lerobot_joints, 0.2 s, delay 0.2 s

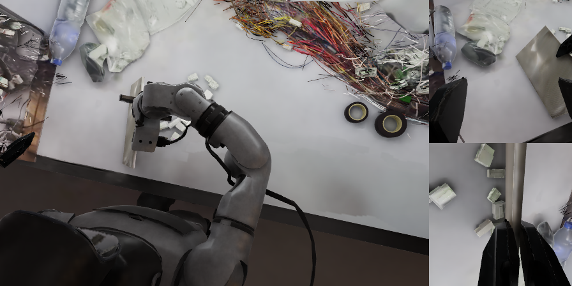R joints -75 -17 57 18 -22 -35 59, 235 116 94, -11 58 -80, -7 80 59, 6. L joints 39 64 106 -37 -61 86 -57, 161 286 246, 77 -27 -58, -33 -94 0, 80. Camera 188 -175 713, 2 16 -99, 18 -97 -16
{"right_j1.pos": -75.3, "right_j2.pos": -17.0, "right_j3.pos": 56.7, "right_j4.pos": 18.1, "right_j5.pos": -21.6, "right_j6.pos": -34.8, "right_j7.pos": 58.8, "right_grip.pos": 7, "left_j1.pos": 39.0, "left_j2.pos": 64.3, "left_j3.pos": 105.7, "left_j4.pos": -37.1, "left_j5.pos": -61.2, "left_j6.pos": 85.7, "left_j7.pos": -57.4, "left_grip.pos": 100}

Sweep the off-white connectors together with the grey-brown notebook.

{"right_j1.pos": -74.2, "right_j2.pos": -27.8, "right_j3.pos": 53.0, "right_j4.pos": 24.4, "right_j5.pos": -17.2, "right_j6.pos": -53.8, "right_j7.pos": 61.7, "right_grip.pos": 0, "left_j1.pos": 39.0, "left_j2.pos": 64.3, "left_j3.pos": 105.7, "left_j4.pos": -37.1, "left_j5.pos": -61.2, "left_j6.pos": 85.7, "left_j7.pos": -57.4, "left_grip.pos": 100}
